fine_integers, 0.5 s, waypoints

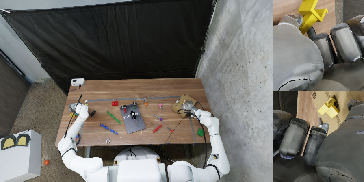R 561 -476 148, 55 -54 -64, -70 -72 1, 52, tips -46 -136 233, -45 -199 235, -13 -144 130, 6 -146 130, 25 -150 123. L 586 571 67, -31 42 -85, 79 61 1, 12, tips -32 152 232, -33 171 232, -12 143 138, 9 144 134, 28 149 125. Camera -86 2 1391, 56 -1 -83, -4 -100 -2
56072,-47575,14810,23951,-9701,11143,5209,-4614,-13557,23343,-4485,-19926,23518,-1332,-14417,13035,598,-14568,13008,2471,-15049,12271,58567,57052,6683,-11554,-23689,-3366,1151,-3213,15181,23208,-3344,17109,23197,-1212,14296,13800,866,14386,13372,2833,14946,12532

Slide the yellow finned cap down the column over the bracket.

61156,-45281,10447,24014,-9766,11139,4628,-4504,-13785,23314,-4383,-19602,23506,-1332,-14417,13035,598,-14568,13009,2471,-15049,12271,58555,57051,6665,-11555,-23682,-3362,0,-3212,15177,23205,-3335,17081,23187,-1212,14296,13800,866,14385,13373,2832,14947,12531
